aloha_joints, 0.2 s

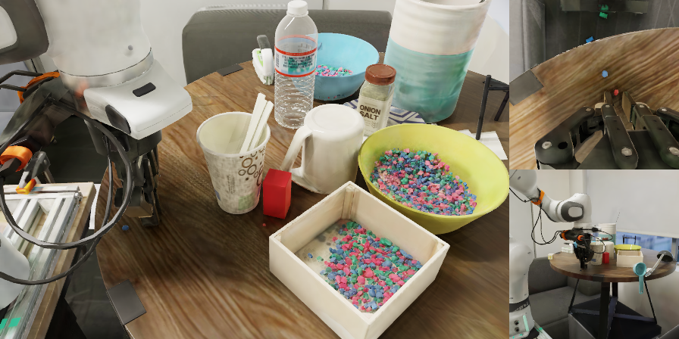R joints -1 -37 -8 -160 -6 125 -3, 332 -49 16, 1 -1 -100, -1 100 -1, 20. Camera 464 -421 407, 1 75 -66, 100 -4 -3
[-0.015, -0.638, -0.133, -2.799, -0.109, 2.182, -0.059, 0.23]

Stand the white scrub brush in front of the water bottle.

[0.002, -0.663, -0.063, -2.706, -0.051, 2.052, 0.057, 0.47]
